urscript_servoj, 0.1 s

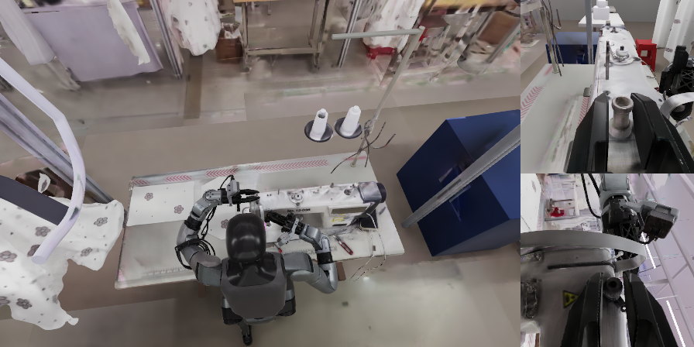R joints 0 -33 -16 -29 -23 -53 24, 204 -71 212, 45 88 15, 1 -18 98, 14. L joints -62 45 -18 -12 -62 40 -46, 272 -28 246, 2 -100 -5, -100 -2 1, 17. Camera -191 -16 1169, 52 -3 -85, -7 -100 -1
servoj([-0.0086, -0.5713, -0.2773, -0.5081, -0.3939, -0.9278, 0.4205]) # right
rq_move(211) # right
servoj([-1.0800, 0.7866, -0.3142, -0.2126, -1.0879, 0.6962, -0.8062]) # left
rq_move(202) # left

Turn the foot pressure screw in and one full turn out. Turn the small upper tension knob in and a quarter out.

servoj([0.0381, -0.2660, -0.1709, -0.3753, -0.5100, -1.0485, 0.2076]) # right
rq_move(232) # right
servoj([-1.2776, 0.6824, -0.4542, 0.2101, -0.9308, 0.5239, -1.3141]) # left
rq_move(222) # left
